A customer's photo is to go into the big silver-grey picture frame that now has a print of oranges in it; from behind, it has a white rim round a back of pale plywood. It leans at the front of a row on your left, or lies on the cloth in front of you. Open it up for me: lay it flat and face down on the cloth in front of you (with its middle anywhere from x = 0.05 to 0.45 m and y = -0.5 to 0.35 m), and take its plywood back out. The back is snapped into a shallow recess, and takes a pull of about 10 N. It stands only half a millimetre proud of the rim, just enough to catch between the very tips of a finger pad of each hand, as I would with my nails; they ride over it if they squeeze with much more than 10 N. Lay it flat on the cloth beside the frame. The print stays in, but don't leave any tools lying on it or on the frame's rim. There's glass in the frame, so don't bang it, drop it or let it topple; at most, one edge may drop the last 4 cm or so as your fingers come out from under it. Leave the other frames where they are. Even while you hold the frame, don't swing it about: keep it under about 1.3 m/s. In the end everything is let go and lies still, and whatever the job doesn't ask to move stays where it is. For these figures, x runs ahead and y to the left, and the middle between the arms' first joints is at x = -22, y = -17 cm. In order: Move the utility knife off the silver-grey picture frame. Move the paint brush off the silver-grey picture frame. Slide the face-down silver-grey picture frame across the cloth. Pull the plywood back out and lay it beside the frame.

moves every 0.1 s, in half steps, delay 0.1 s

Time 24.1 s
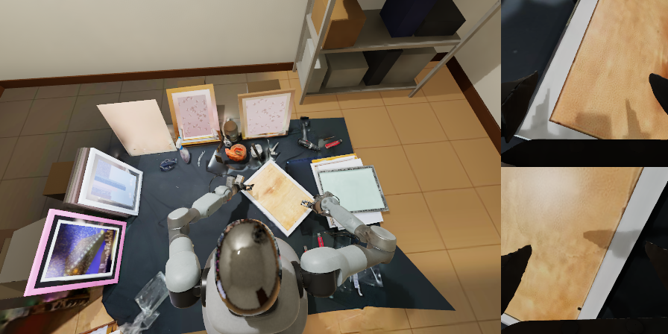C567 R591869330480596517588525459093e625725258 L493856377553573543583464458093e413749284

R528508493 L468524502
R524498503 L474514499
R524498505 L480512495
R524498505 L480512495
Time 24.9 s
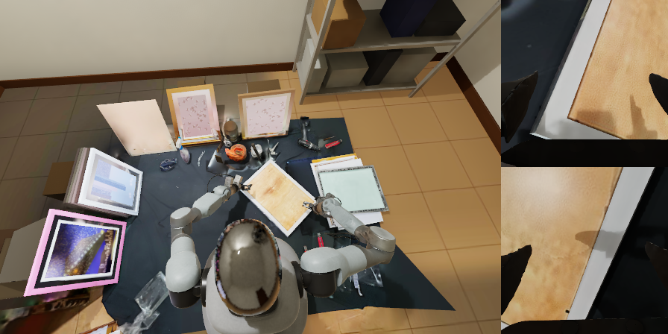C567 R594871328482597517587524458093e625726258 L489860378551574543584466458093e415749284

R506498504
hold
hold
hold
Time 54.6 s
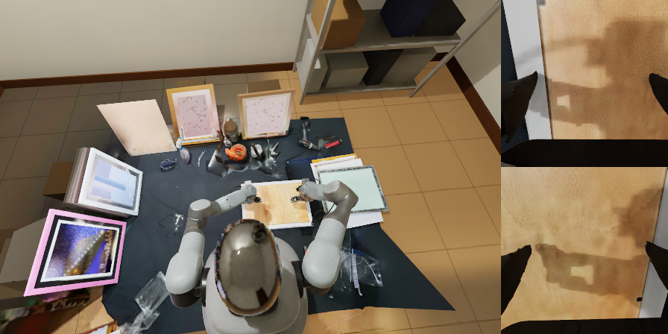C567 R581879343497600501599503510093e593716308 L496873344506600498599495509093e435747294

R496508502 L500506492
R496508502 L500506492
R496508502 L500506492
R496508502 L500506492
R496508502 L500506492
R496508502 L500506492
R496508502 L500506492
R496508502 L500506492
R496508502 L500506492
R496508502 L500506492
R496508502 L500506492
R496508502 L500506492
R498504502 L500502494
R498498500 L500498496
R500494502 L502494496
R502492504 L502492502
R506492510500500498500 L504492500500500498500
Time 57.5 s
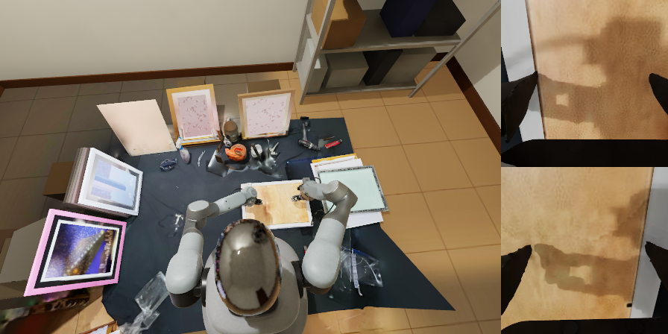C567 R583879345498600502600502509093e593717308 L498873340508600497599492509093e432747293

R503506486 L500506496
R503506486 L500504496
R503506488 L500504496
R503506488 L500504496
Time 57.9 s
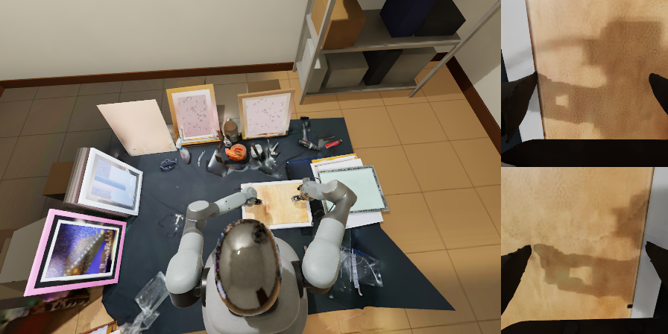C567 R583879345498600502600502509093e592717309 L498873340508600498599492509093e432747293

R503506488 L500504496
R503506488 L500504496
R503506488 L500504496
R503506488 L500504496
R503506488 L500504496
R503506488 L500504496
R503506488 L500504496
R503506488 L500504496
R503506488 L500504496
R503506488 L500504496
R503506488 L498506496
R503506488 L498506494
R503506488 L496508494
R503506488 L496510492
R503506488 L494510492
R503506488 L494512492
R503506488 L492512490
R503506488 L492514490
R503506488 L492514490
R503506488 L492514490
R503506488 L492514490
R503506488 L492514490
R503506488 L492514490
R503506488 L492514490
R503506488 L492514490
R503506488 L492514490
R503506488 L492514490
R503506488 L492514490
R503506488 L492514490
R503506488 L492514490
R503506488 L492514490
R503506488 L491514488
R503506488 L491516488
R503506488 L491516488
R503506488 L491518488
R503506488 L491518488
R503506488 L491518488
R503506488 L491518488
R503506488 L491518488
R503506488 L491518488
R503506488 L491518488
R503506488 L491518488
R503506488 L491518488
R503506488 L491518488
R503506488 L491518488
R503506488 L491518488
R503506488 L491518488
R503506488 L491518488
R499506486 L491516488
R495506486 L491516488
R491506486 L490516490
R489504485 L490516490
R485504483 L493514488498500498500
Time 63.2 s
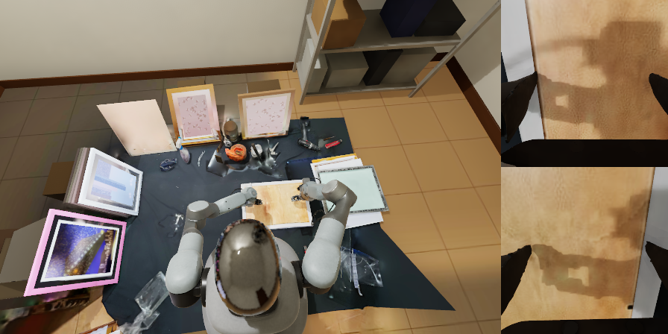C567 R583879345499600503600501509093e592716309 L498873340508600498599492508093e432747293

R483504483498500504500 L495514488
R481504485 L499514486
R479504487 L501514486
R475504489496498506500 L505514484
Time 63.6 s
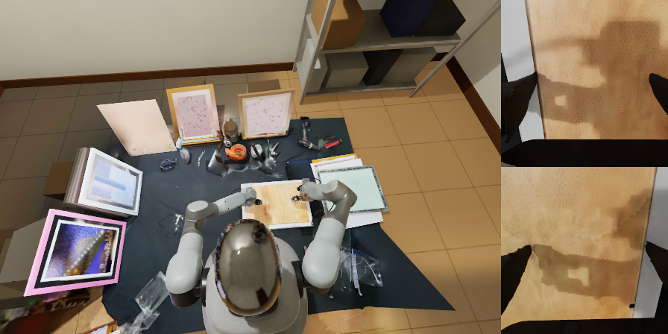C567 R583879344499600503600501509093e592716309 L498873340509600498599491508093e432747293

R473502489496498506500 L507514484498498498500
R470502491498500506500 L509514482
R468502492 L509512482
R470500495 L509514482
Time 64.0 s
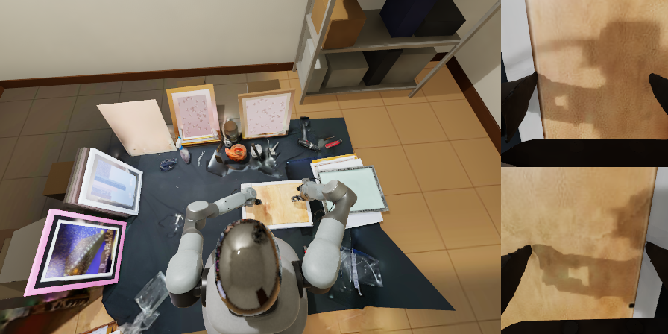C567 R583879344499600502600501509093e592716309 L498873340509600498599492509093e432747293

R470500497498500506500 L509514482
R470498499498498506500 L509514482
R470496501498498506500 L509514482
R470494501 L509512482
R470494501 L509512482498500496500
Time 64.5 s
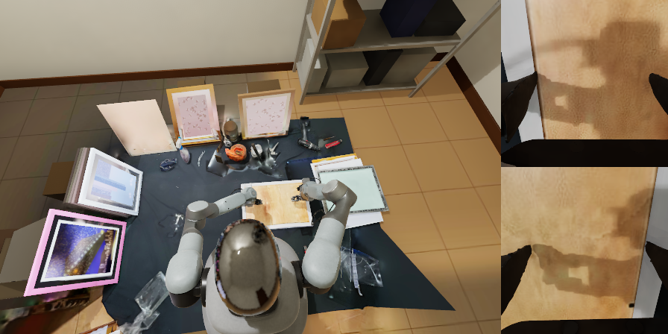C567 R583879344499600502600501510093e592716309 L498873340509600498599492509093e432747293

R470492501 L509512482
R470492501 L509512482
R470492501 L509512482498500494500
R470492501 L509512482498500494500
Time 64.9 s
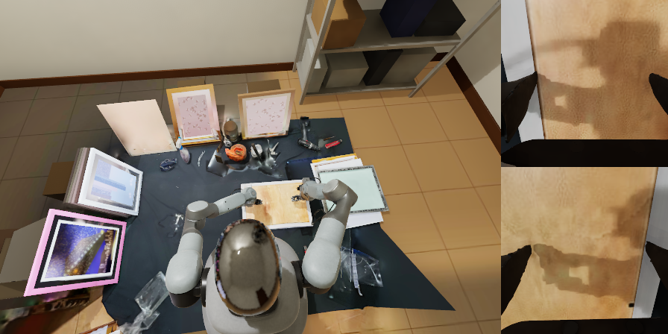C567 R582878344499600501600501510093e593715309 L498873340510600499599491509093e431747293

R470488501 L509512482
R470486499 L509512482
R472482501 L507510482498500494500
R472482501 L507510482498500492500
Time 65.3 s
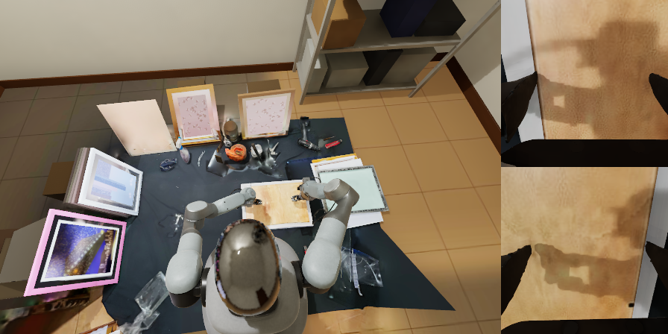C567 R582876344498600501599501510093e594713309 L498872340511599499599489508093e430747292

R472482499 L507510482498500494500
R472480499 L507512482498500496500
R472480499 L505512484496500494500
R474482499 L505512484496500494500
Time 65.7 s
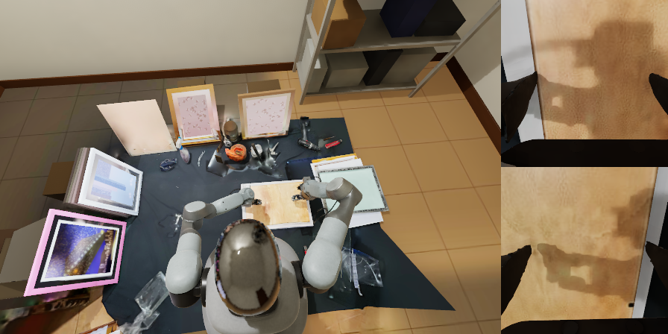C567 R582873344498600501599502510093e595710309 L498872340513599499599487508093e428747292

R474488499 L505512484
R474494499 L505512484
R474498499 L505512484
R474498499 L505512484
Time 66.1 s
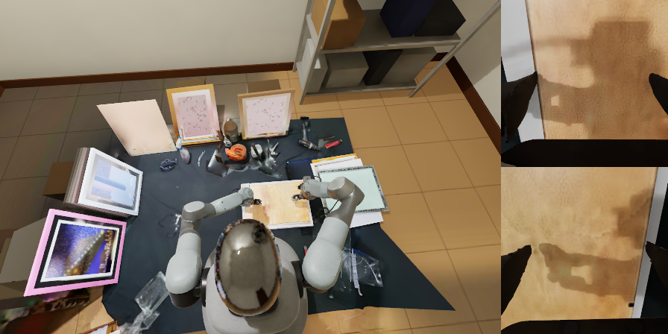C567 R582871344498600501599502510093e596709309 L498872340515599499599485508093e428747292

R474498499 L505512484
R474498499 L505512484
R474498499 L505512484
R474498499 L505512484
R474498499 L505512484
R474498499 L505512484
R474498499 L505512484
R474498499 L505512484
R474498499 L505512484
R480498499 L503510488
R486498499 L498508492498500500500
R488498499 L498504494
R490498500 L498502496
R490498500 L498498498498500502500
R488498499 L500496498
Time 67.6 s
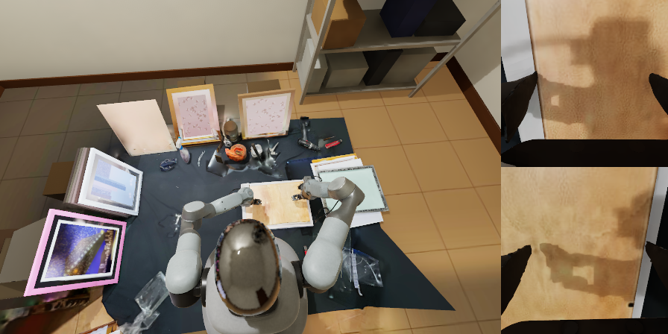C567 R582871344497600501599503510093e596709309 L498872340514599498599486509093e427747292

R490500502 L498492500
R490502502 L494486504
R492508502 L490484506
R492512500 L488482505502498498500
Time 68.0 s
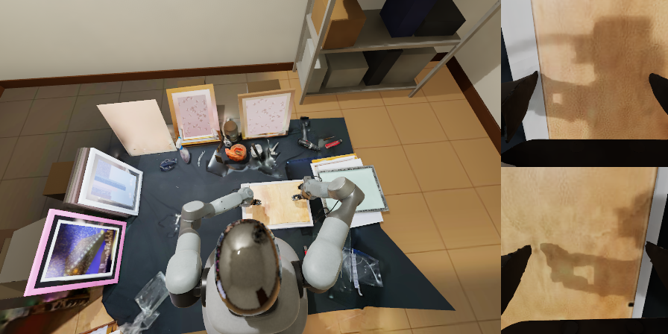C567 R582871344497600501599503510093e596709309 L497871339514599497599487508093e426746292

R492518500500500504500 L486486505
R492522500 L486490503500500496500
R494522500500500504500 L492492504
R496520502 L490494506
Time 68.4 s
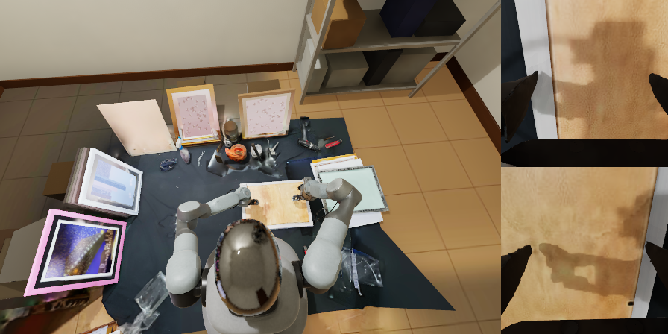C567 R582875344495600501599505510093e595712309 L493869339515599497598485509093e422745292

R504512502500500504500 L498494506502500496500
R512504503500500504500 L500496506
R516500503506502504500 L498496506506500498500
R520498501512502505500 L502496504512498499500e482496495
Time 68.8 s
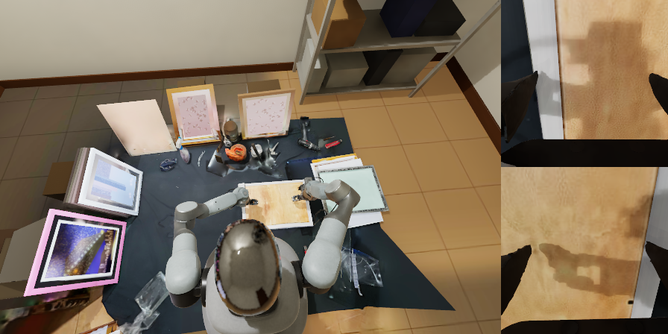C567 R582877345491600503599508510093e596714307 L492868340517599500598483509093e419745291

R518498493522504505500 L502498498522496499500
R512496491530504505500 L506500496532498502500
R509494482532504506500 L511500488534498502500
R507496482534506508500 L513498487532496500500
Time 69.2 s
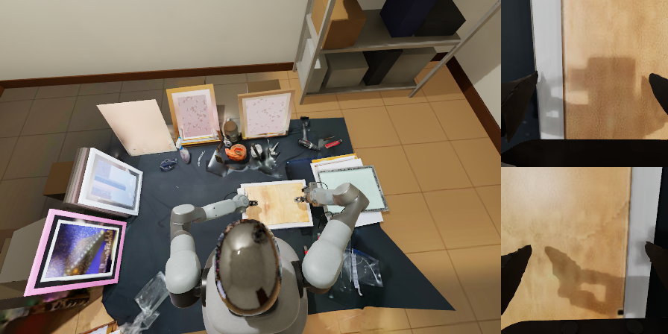C567 R585875346488596524599510510093e603713302 L492868340516596521598482509093e415746288

R507500482526506507500 L506500490526496501500
R507504484518504505500 L504504494520498501500
R500508500510502502500 L508508502510500500500
R496514502 L510512504e513516489
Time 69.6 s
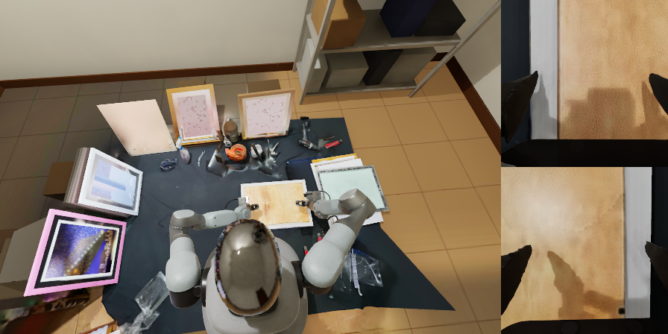C567 R585875344485592537599513509093e608714298 L493868338515593535598481508093e414749284

R492510508 L514508511e514514491
R488504505 L512504509
R488502501 L516500507
R486502499 L514500507
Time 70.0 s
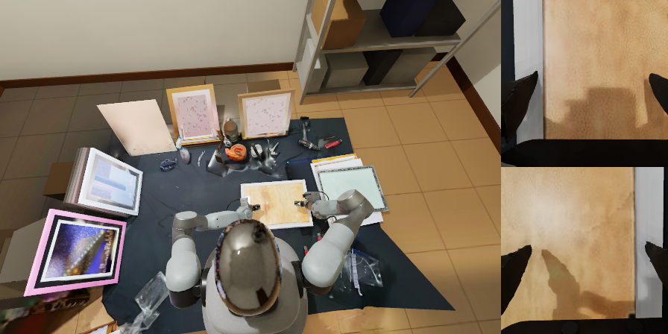C567 R583876345485592537599513508093e607716298 L496869338515592535598481508093e417752282

R484502501e502506494 L512498507
R488500501e504506492 L512496505502500498500
R488500499500500502500 L516494505
R484500499 L520492503
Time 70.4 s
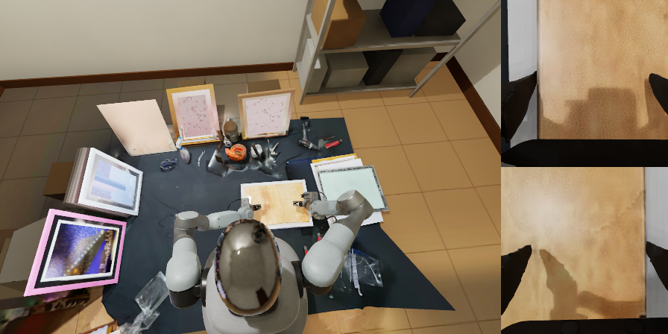C567 R582877345486592538599512508093e607717297 L497870339514592535598482508093e418752283

R482494499 L522486503500500496500
R482488501500498504500 L524480503
R482476501 L524470503e490500494
R484468501 L524460505502502494500e484498493
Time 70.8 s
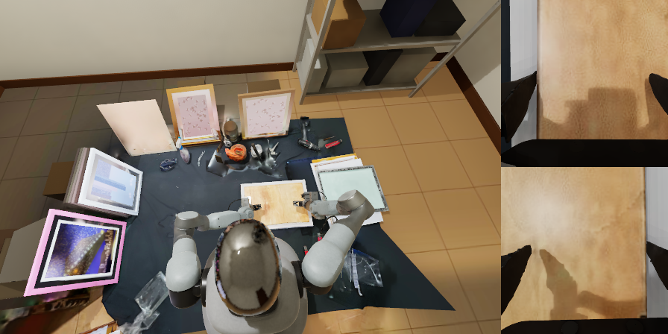C567 R581875345485592537599513508093e608715297 L496868339513593535598483509093e417752282

R484466501 L524456503502502494500
R484466499 L524456501
R486478499 L526466505500502494500
R486490499 L526480505500502494500
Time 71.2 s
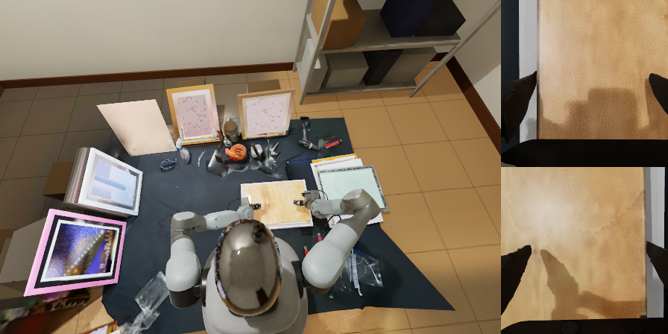C567 R581869345485591538599513508093e610711297 L496863339514592536598482509093e415751282

R484498497 L524488503
R484498499 L524488503
R486498499 L524488503
R486498499 L524488503
R486498499 L524488503
R486498499 L522488503
R486498499 L522488503
R486498501 L522490503
R486498501 L522490503
R486498501 L522490503
R486498501 L522490503
R458496498 L496490500
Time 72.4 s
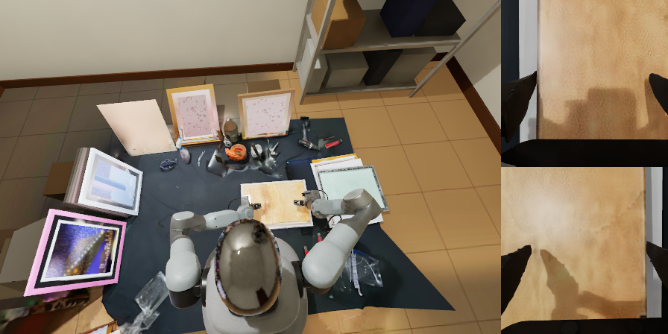C567 R581869345485592537599513508093e610710297 L496862339514593535598482509093e412750282

R432496495 L470490499
R398496495502498506500 L436492497
R384494496502498508500 L424492494
R376496490500498508500e480524507 L416494492
